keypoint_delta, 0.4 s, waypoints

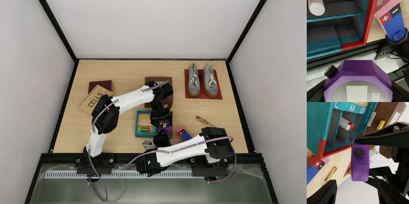R 61 798 273, 16 52 84, -36 -76 54, 47. L 68 826 335, 35 79 -51, 93 -37 7, 66. Camera 961, 1 86 50, 100 -1 0

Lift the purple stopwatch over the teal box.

R503513524501504497498497502 L500500500462516497538486503
